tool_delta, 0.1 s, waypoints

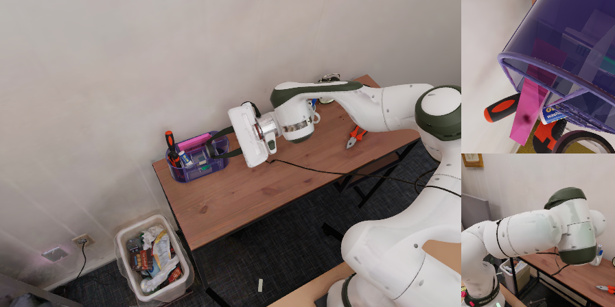R -55 889 575, -94 19 -30, 35 46 -81, 50. Camera 1031, 0 85 53, 100 0 0

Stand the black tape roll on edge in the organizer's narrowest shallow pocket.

R509500502499499499460
